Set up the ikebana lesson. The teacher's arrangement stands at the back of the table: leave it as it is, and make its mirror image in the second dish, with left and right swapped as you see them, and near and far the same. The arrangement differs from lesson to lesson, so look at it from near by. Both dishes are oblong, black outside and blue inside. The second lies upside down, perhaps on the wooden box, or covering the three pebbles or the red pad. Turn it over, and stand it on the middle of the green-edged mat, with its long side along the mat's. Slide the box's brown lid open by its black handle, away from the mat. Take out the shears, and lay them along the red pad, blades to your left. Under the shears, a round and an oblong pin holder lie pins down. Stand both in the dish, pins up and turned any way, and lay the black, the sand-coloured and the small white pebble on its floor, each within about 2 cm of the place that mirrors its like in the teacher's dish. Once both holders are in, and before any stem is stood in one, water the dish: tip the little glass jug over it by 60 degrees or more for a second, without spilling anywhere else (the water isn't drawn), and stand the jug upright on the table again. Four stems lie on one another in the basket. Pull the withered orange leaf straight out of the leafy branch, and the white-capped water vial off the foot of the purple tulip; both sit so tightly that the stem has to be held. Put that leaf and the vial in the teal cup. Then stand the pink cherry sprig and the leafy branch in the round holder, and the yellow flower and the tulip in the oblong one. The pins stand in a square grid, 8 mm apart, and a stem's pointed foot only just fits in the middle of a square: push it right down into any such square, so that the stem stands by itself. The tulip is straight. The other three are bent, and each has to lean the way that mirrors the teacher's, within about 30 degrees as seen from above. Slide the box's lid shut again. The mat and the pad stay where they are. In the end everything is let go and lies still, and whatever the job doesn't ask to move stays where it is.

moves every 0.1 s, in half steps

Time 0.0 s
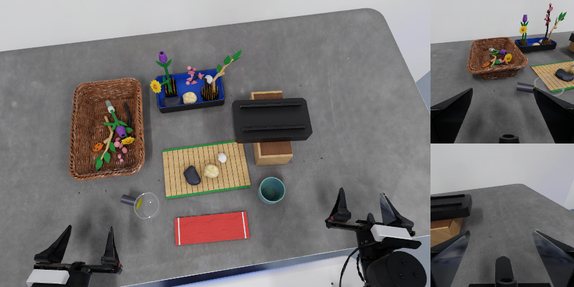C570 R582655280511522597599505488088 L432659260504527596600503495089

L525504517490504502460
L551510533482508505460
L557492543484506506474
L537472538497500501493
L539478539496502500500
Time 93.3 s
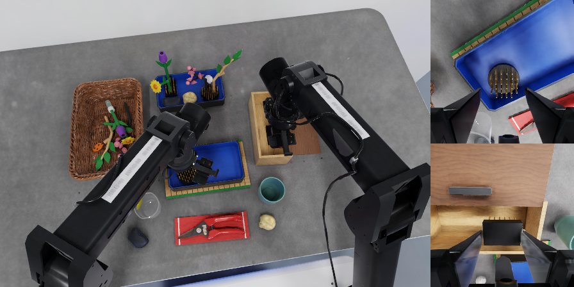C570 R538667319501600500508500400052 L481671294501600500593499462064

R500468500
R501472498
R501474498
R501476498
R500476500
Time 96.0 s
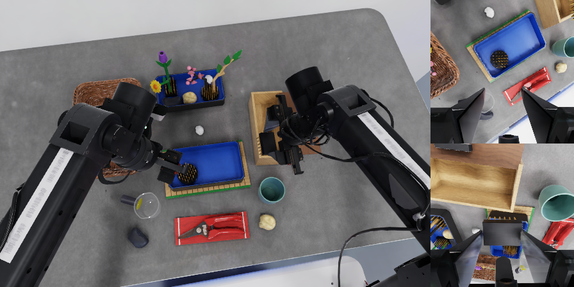C570 R530652306465593510514516402052 L473639288526596509590479462053

R464470474513490537490 L487428476505504476500
R469474481511492532490 L492448480504504482500
R467472482512490535490 L494452480506504478500
R464468474514490540490 L494450475507504472500
R458460467516488545490 L495450473510504465500
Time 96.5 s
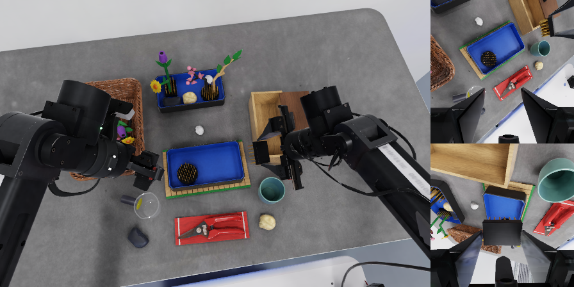C570 R524647299443581515515528405052 L470626283544589513584464460053

R456456468517486548490 L501458474513506464500
R456454468517486548490 L509474478515506460500
R457452466516486550490 L513482477516506459500
R455448465516486550490 L514486480516506459500
R454446462516486550490 L514486480518506458500
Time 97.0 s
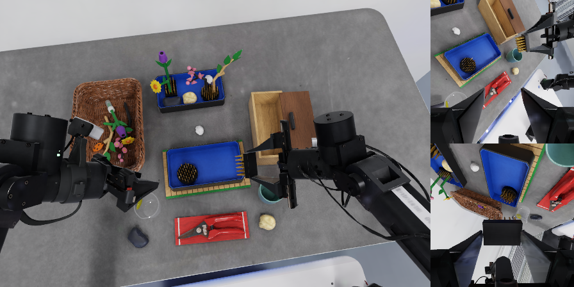C570 R517640289419557517511542410052 L470622276569570519569443455053

R457446461519486549490 L515488478518506458500
R458444462519484549490 L515486478518506458500
R459442460519484549490 L519484478518504458500
R461440457518484551490 L523484480518504458500
R462438455520484550490 L533482483519504456500
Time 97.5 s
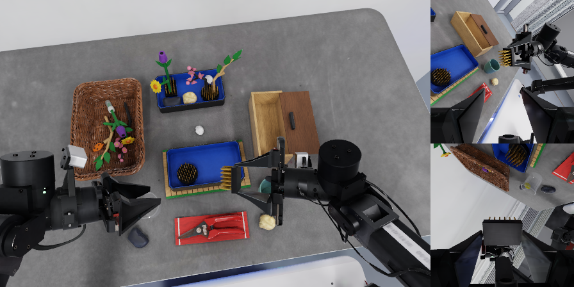C570 R509633281405529515502552414052 L473622270587544524550430448053

R464436454520484550490 L539482483519504456500
R470438457519484547490 L545478484517504460500
R475444459518486540490 L544476488517504466500
R482450464517488533490 L537476491514502471500
R491464478514492522490 L521480497511500483500
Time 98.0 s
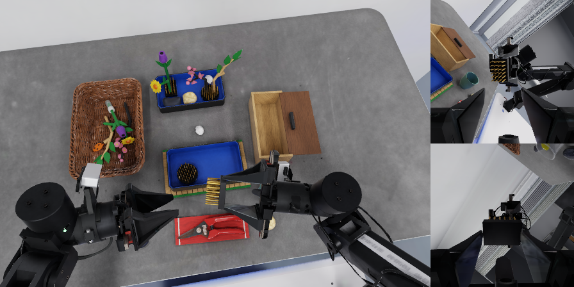C570 R502624272400497508492559419052 L483621266596514525526424440053

R494472484511494519490 L516482499509500486500
R493476481509496518490 L517488497506500487500
R494476480510496516490 L518488495507500486500
R495474482512496517490 L517488497508500488500
R496476485510496516490 L514488498508498488500
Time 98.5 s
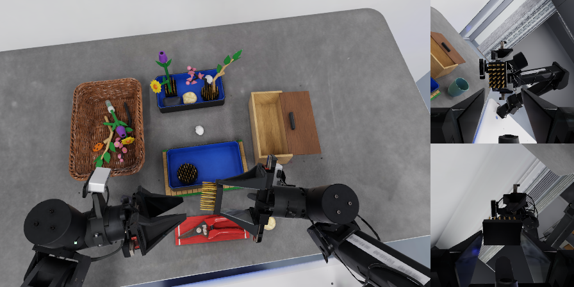C570 R500622270401488505488560421052 L487620264597503523518424437053

R497478483510496516490 L514490498508498488500
R497478483511496514490 L514488498508498488500
R500480487508498511490 L510488498506498492500
R502484492507498508490 L504490500504498495500
R503488495506500505490 L502492501
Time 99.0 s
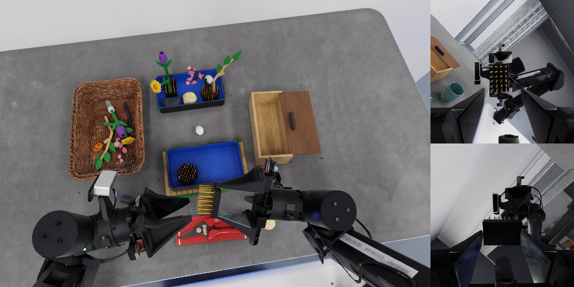C570 R499620268402482503486561422052 L490619264597498524514424436053

R503490493506500505490 L500494500
R503490493506500505490 L500494500
R503490493506498505490 L499496502
R502492496 L501496503
R502496496
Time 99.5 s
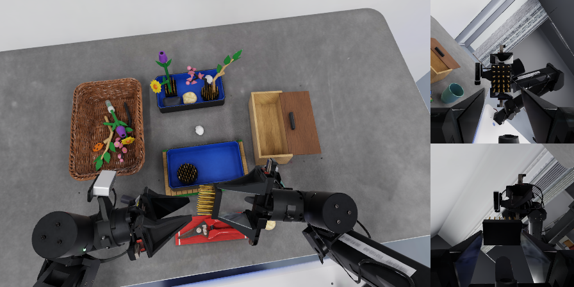C570 R499619268402480503485563424052 L490619264597497524514425436053

hold
hold
hold
hold
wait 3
L517500506
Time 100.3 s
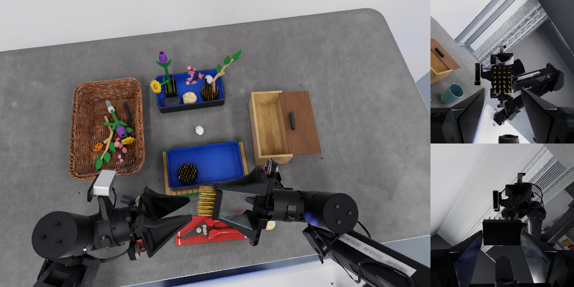C570 R499619267402480502485563424052 L490619264597497524514425435053

L532500511
L533502514
L520502510
L515498505
L517498506
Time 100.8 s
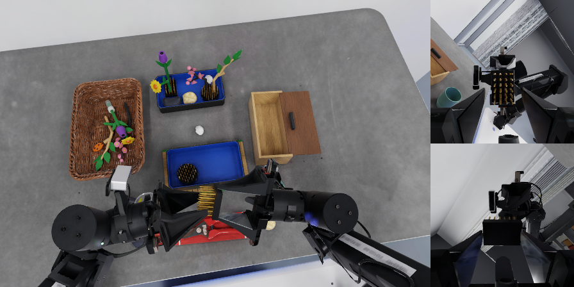C570 R499619267402480502485563424052 L497619266597497524514425435053

L517500506
L515500505
L510500503
L510500503
L512500503
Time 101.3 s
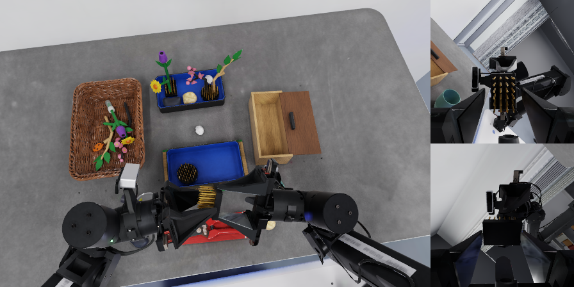C570 R499619267402480502485563424052 L500619267597497524514425435053

L512500503
L505500503
hold
L502500501503500499460
L500500500503500499460
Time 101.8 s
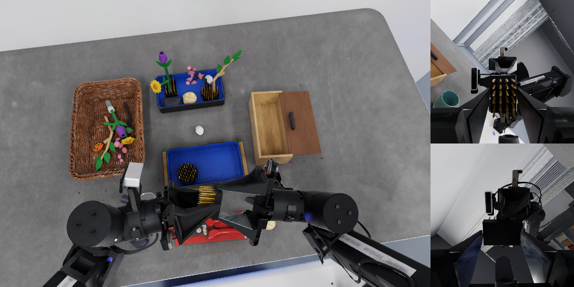C570 R500619267402480502485563424052 L501619267597497524514425435037

L500500500502500501461
L500500500500500500465
L500502500500500500465
L500502500500500500465
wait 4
R499500502498500499514
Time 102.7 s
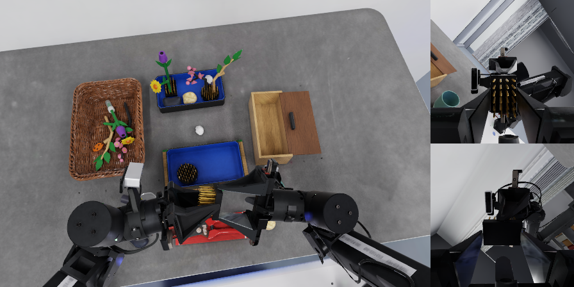C570 R500619267402480502485563424053 L501619267597497524514425435036

R499500502498500499512
R499500502500500500510
R499504502 L500494500
R499504502 L500492500
L500492500
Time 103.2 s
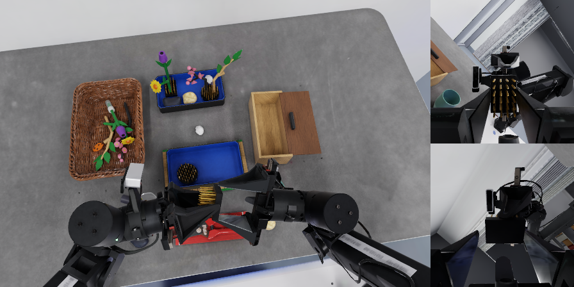C570 R500618267402479502485563424063 L501620267597497524514425435036

L500494500
hold
R518506500
R536510500
R547512494 L503518517502502514490
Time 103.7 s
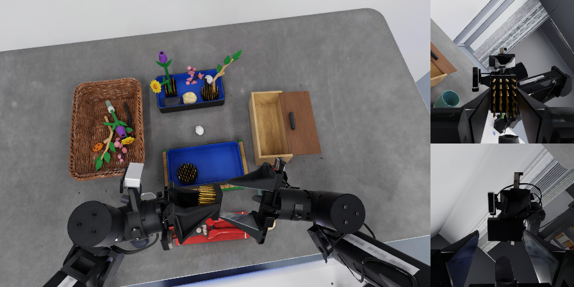C570 R504620268402480504484563424063 L501619268597498524515426435036

R551512491 L506540534505504531490
R543516507508508488470 L507558541504504542490
R533520525513518477470 L507566537503506544490
R526530537516526472483 L508564535503506544490
R527536542517526470500 L505564536503504544490
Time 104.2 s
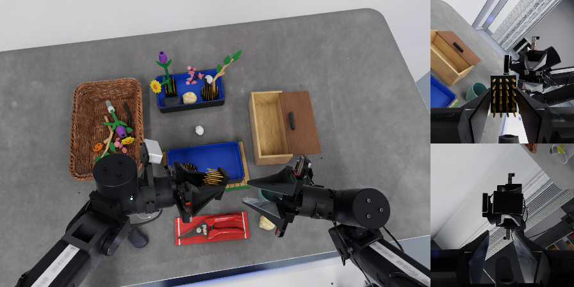C570 R513623273402491515483571431034 L503630278594527523535436432036

R527534544517528470500 L505562536504506542490
R527532544518528471500 L506562534504506542490
R527532544517526468500 L507560532504506542490
R528530543517522468500 L506560534501506543490
R527528540518518467500 L506560534501508543490
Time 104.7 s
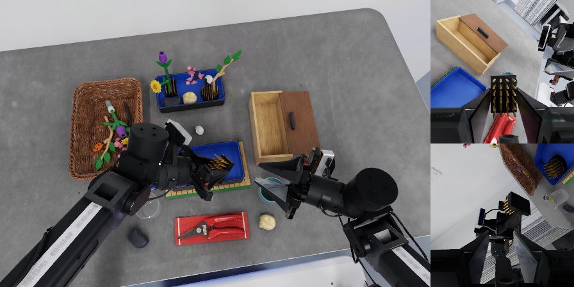C570 R520629284407510535488582444034 L505643289580556522552454428036

R526528539517516464500 L505560531501508543490
R526526539517514464500 L505558531502506541490
R526528537516512463500 L505558531502506541490
R527526535515508460500 L504558533501506540490
R527524535514504458500 L502558532500506542490
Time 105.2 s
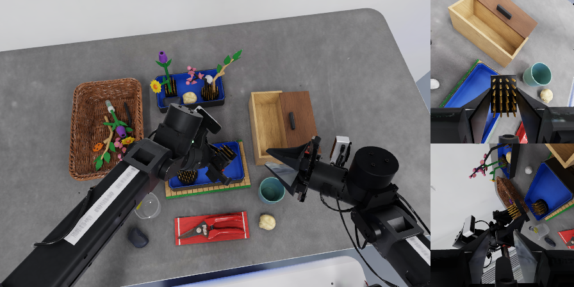C570 R526635293417531546508589454034 L506655299558579522561476424036

R526526533512500457500 L503558530500506542490
R526526533512500457500 L500558531500504542490
R525526532510498456500 L499562529500504542490
R526524533510498456500 L499562526499504539490
R527524531508496455500 L496570513498502528490
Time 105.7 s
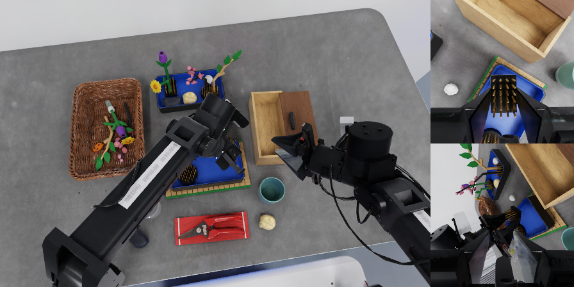C570 R532640302431554549537584461034 L507667308532592524562498422036

R527524531508496455500 L495576502497502516490
R525524530506492456500 L499574497497502507490
R525524530505490458500 L500572500
R525522527502486459500 L501546498
R525522527499484460500 L502522496
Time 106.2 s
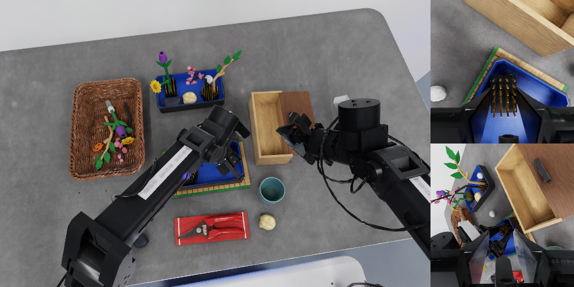C570 R538644310448572547565568467034 L507680309528593523562501421036

R525522526499482462500 L500510496
R525522526497480461500 L498510495
R525522526494476462500 L498508495
R526522524491474463500 L498508495
R525522521489474463500 L498508495
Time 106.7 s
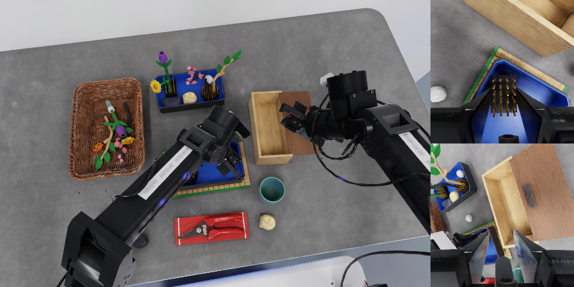C570 R543648317464586536586545477034 L507680309528593523562501421036

R525522521489474463500 L500508496
R525522521490474462500 L500506496
R526522519490474462500 L500504496
R516516508492482476500
R513514506493484479500
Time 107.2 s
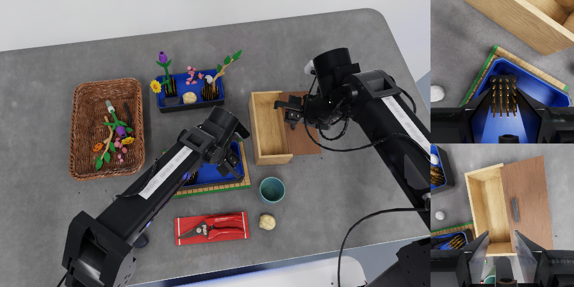C570 R548652323481595526597522491034 L507681308527594522562501421036

R512512512493484479500
R514514513493484479500
R510512503494490486500
R508510502495492487500
R508508506495490487500
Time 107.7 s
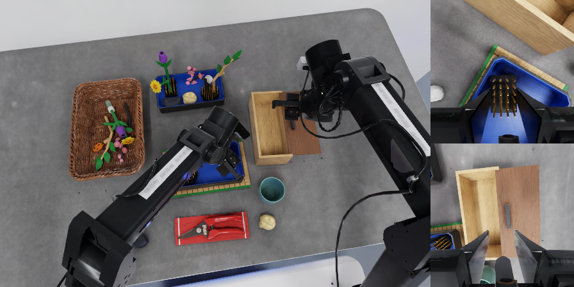C570 R550653326491597522600509499034 L507681308527594522562500421036

R509512509494490484500
R510512507493490483500
R508512506494488484500
R506508501495492491500
R504506497495496496500
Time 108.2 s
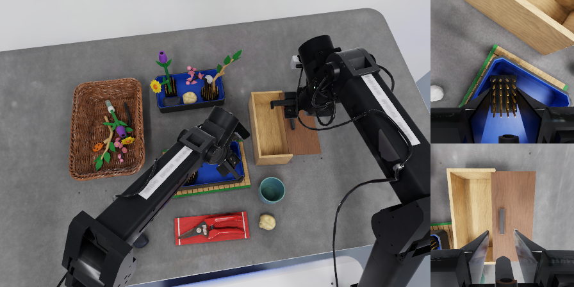C570 R552655328499598519600500506034 L507681308527594522562500421036

R501504498
R501506498
R502506496
R502504496
R501504498
R501504498
